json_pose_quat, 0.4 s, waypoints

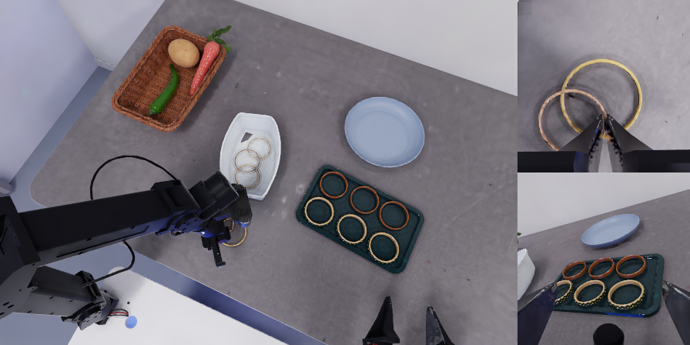R 232 -249 138, 95 27 -18, 20 -93 -32, 88. L 241 130 18, 8 -24 -97, -78 -62 9, 4. Camera 133 -7 784, 33 15 -93, 39 -92 0
{"right": {"position": [0.232, -0.249, 0.138], "rotation": [0.190, -0.769, 0.021, -0.609], "gripper": 0.088}, "left": {"position": [0.241, 0.130, 0.018], "rotation": [0.090, 0.895, -0.428, 0.087], "gripper": 0.004}}

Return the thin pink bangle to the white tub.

{"left": {"position": [0.240, 0.132, 0.022], "rotation": [0.086, 0.895, -0.429, 0.086], "gripper": 0.000}}
